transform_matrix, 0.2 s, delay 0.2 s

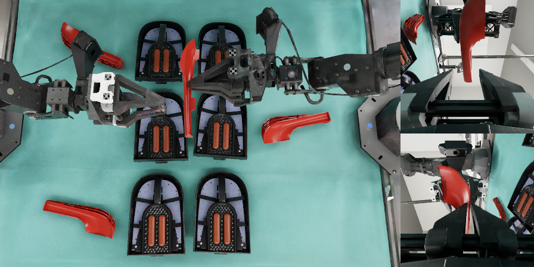R 32 -8 213, -2 99 -16, -1 -16 -99, 4. L -7 53 220, -1 -100 1, 1 1 100, 40. Camera -192 -10 791, 23 -1 -97, 1 -100 1
right matrix: 1.000 -0.005 -0.022 0.032 0.021 -0.158 0.987 -0.008 -0.008 -0.987 -0.158 0.213; gripper: 0.004
left matrix: 1.000 0.008 -0.009 -0.007 -0.009 0.007 -1.000 0.053 -0.008 1.000 0.007 0.220; gripper: 0.040

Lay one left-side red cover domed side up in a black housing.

right matrix: 1.000 -0.004 -0.021 0.033 0.020 -0.159 0.987 -0.008 -0.007 -0.987 -0.158 0.213; gripper: 0.000
left matrix: 0.999 0.045 -0.028 -0.004 -0.030 0.046 -0.999 0.015 -0.044 0.998 0.047 0.219; gripper: 0.041
